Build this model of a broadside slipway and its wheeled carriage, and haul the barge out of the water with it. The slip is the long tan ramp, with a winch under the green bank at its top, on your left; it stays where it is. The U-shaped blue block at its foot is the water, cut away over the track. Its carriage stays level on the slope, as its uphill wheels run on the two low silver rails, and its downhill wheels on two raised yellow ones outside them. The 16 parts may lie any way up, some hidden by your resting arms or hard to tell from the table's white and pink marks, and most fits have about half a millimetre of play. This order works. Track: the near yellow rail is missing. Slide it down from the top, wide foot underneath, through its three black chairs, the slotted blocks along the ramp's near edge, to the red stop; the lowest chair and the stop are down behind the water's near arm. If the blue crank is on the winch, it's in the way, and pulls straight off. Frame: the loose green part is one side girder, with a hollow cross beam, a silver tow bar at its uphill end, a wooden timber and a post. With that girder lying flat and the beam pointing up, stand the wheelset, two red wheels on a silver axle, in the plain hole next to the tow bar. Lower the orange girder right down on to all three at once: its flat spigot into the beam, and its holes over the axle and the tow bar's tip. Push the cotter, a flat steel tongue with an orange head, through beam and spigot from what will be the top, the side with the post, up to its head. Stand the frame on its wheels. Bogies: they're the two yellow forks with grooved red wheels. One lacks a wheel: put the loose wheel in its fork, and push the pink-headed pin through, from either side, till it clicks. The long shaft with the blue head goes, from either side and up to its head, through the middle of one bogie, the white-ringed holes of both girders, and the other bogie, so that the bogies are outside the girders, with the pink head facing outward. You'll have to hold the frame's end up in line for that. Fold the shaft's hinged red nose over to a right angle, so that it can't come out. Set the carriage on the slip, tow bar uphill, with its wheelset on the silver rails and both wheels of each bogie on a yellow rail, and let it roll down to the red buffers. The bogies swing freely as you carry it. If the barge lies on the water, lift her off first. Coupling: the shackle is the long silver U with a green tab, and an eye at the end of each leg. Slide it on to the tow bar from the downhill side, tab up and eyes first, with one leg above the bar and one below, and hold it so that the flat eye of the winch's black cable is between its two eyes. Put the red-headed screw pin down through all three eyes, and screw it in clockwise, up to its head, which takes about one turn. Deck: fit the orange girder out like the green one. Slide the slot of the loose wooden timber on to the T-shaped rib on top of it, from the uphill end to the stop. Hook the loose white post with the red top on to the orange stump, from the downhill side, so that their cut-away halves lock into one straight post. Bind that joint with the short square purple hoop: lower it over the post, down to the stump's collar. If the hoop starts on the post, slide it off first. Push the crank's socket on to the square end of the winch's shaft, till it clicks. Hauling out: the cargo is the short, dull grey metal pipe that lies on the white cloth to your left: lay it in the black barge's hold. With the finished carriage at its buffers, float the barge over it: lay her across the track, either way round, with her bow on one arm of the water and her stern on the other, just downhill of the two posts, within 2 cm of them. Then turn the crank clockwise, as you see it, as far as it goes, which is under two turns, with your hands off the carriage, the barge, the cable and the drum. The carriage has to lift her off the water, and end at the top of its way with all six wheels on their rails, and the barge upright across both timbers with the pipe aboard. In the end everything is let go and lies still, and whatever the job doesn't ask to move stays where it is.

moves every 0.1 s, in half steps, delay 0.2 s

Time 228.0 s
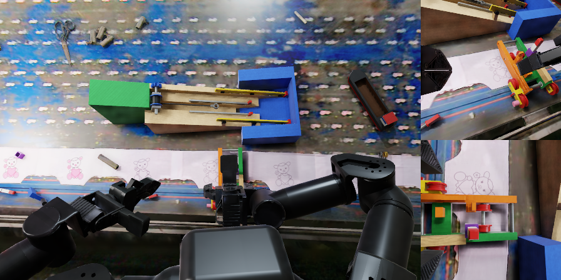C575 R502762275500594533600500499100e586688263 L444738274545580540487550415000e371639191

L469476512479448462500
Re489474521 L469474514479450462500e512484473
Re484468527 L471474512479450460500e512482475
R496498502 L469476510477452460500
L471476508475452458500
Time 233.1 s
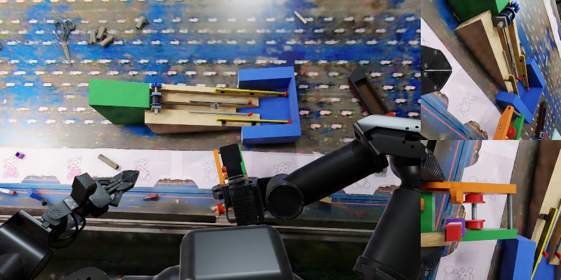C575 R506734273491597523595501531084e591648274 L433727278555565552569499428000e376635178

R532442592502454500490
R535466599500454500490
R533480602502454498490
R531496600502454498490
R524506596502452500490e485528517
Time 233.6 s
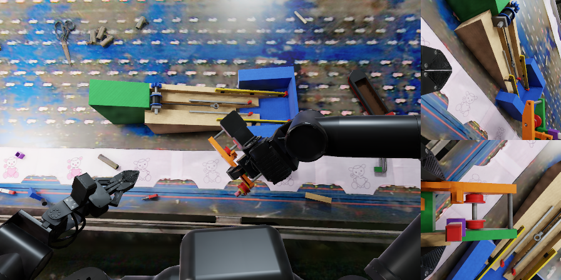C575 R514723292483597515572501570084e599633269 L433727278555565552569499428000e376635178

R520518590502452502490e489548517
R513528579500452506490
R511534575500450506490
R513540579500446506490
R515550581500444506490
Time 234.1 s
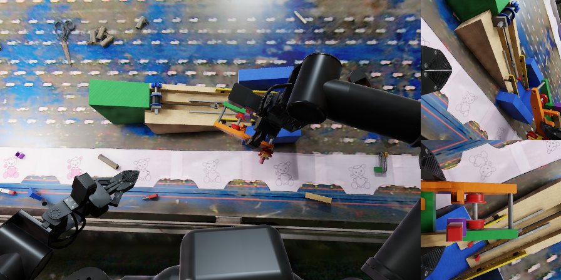C575 R520728315476597510536500593084e596638272 L433727278555565552569499428000e376635178

R521560580500442506490
R523562572500460504490e481544515
R518562561500476502490e473554518
R501552544498488502490
R498542534
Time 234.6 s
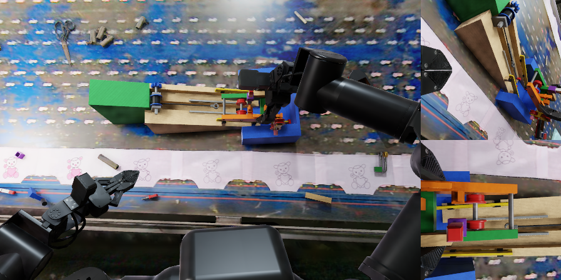C575 R525740335469595500498499600084e593644274 L433727278555565552569499428000e376635178

R498536532
R500538532
R497524516
R496512506
R498506502
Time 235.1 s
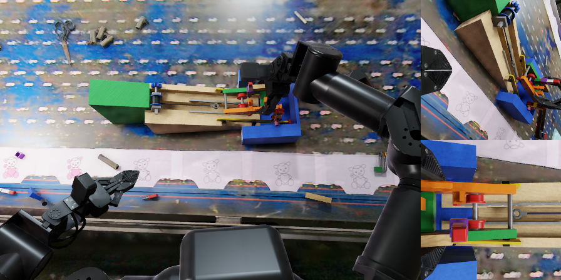C575 R525748342469595498496501600084e587651277 L433727278555565552569499428000e376635178

R498506502
R498506502
R496506500
R498504500
R498504500
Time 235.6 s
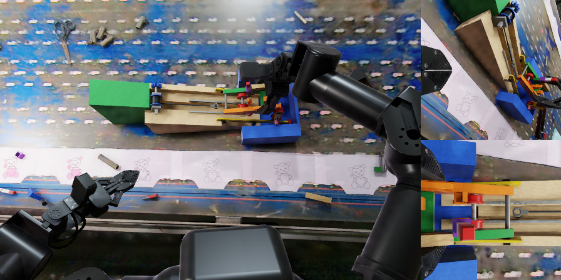C575 R525748342469595498496500600084e587651277 L433727278555565552569499428000e376635178

R498504500
R498504500
R498504500
R498500500500500502490
R498496500500500504490
R502492502499500508490
R506490504499500512490
R506488504499500514490
R506486502499500514490
R502490500499500510490
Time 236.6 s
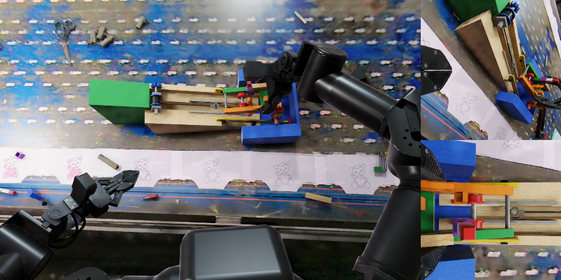C575 R525747343463593498495500600084e589652276 L433727278555565552569499428000e376635178

R500492500
R496494500
R496492502
R496492502
R496492500
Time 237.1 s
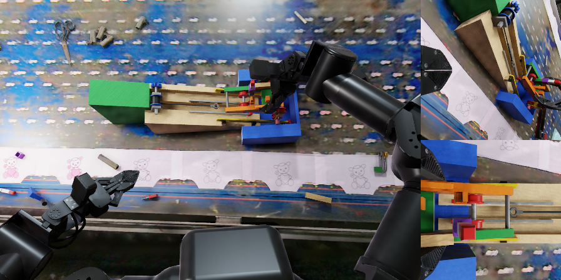C575 R526746343459591498495500600084e591653275 L433727278555565552569499428000e376635178

R496494500
R496494500
R496492500
R496492500
R496492500
R496492500
R496492500
R498494500
R500496502
R500496502
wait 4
R500516502
R500532500
R498546496
R496550494
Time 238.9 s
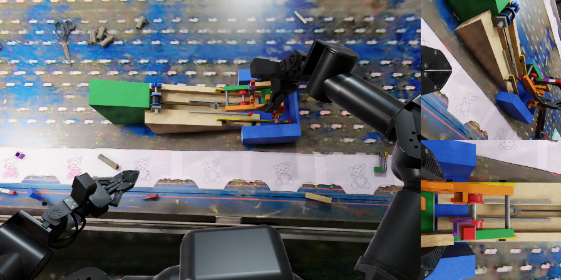C575 R526748344458591499496499600084e590654275 L433727278555565552569499428000e376635178

R498532496
R500518496
R500510498
R500510498
R500510498
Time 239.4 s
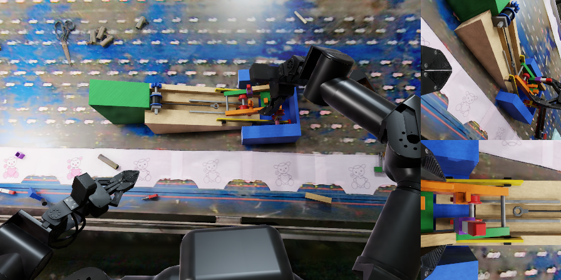C575 R525753343458591498495500600084e589657275 L433727278555565552569499428000e376635178

R500510498
R500508498
R500508498
R500508496
R500508496
R500508496
R500508496
R500508496
R500506496
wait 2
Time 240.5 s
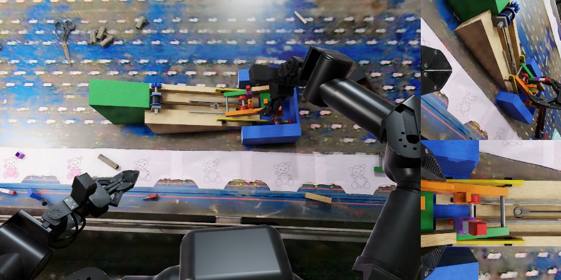C575 R525753343458591498495500600084e589657275 L433727278555565552569499428000e376635178

hold
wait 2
R500504500
R500506500
R500506500
R498506500
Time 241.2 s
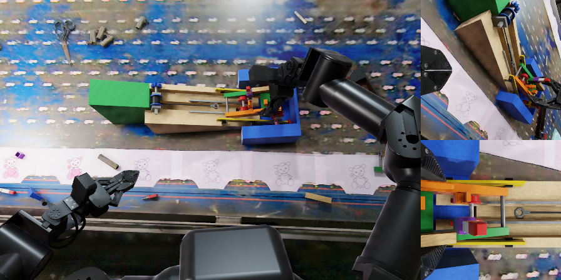C575 R526754343459591498495500600084e589658275 L433727278555565552569499428000e376635178

R496506502
R496506500
R496504500
hold
hold
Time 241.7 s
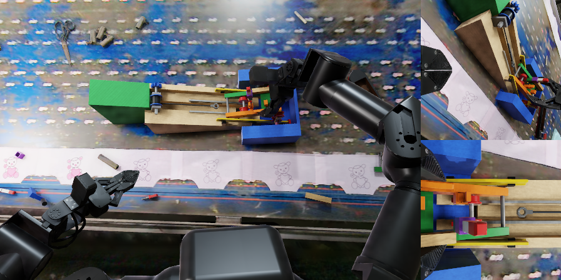C575 R526756343459591498495500600084e588659275 L433727278555565552569499428000e376635178

hold
hold
R498506500
R500512500
R500518500
R500518500
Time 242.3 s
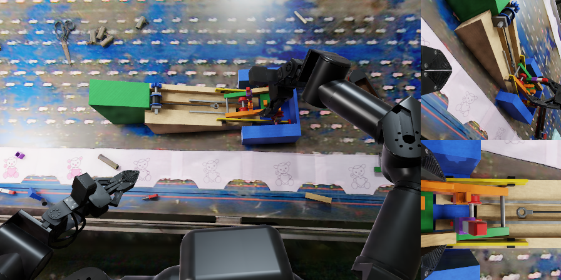C575 R525757343459591498495500600084e588659275 L433727278555565552569499428000e376635178

R498518498498502500490
R498518498
R498518500
R498518500
R498514498
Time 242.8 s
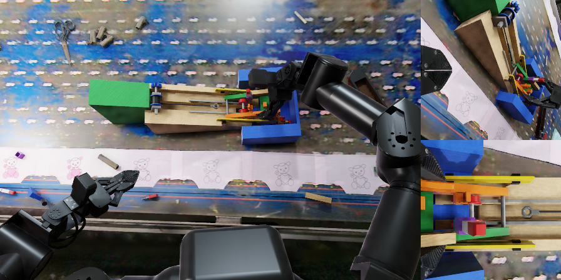C575 R525761343459591498496501600084e586662275 L433727278555565552569499428000e376635178

R498510498
R498508498
R498508498
R498508498
R498506498
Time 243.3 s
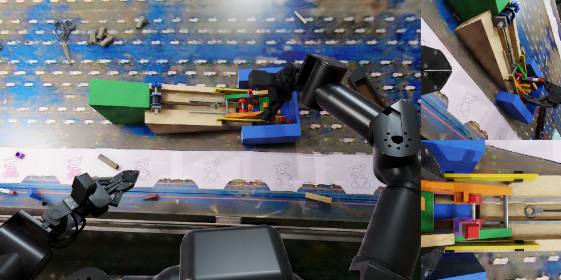C575 R525763343458591498496501600084e585663276 L433727278555565552569499428000e376635178

R498504498
R498504498
R498504498
R498504498
R498504498
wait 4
R502504498
R506504498
